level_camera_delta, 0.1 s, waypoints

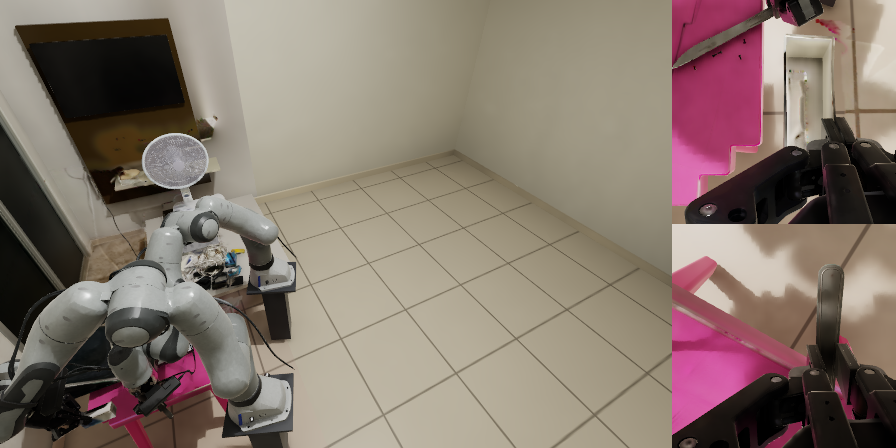R -618 1220 517, 2 100 -1, -57 0 -82, 13. L -753 1074 413, 41 89 19, 42 -1 -91, 2. Camera 1240, 0 62 79, 100 0 0

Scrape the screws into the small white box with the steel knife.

R510491537501460500487 L500500499500500500498
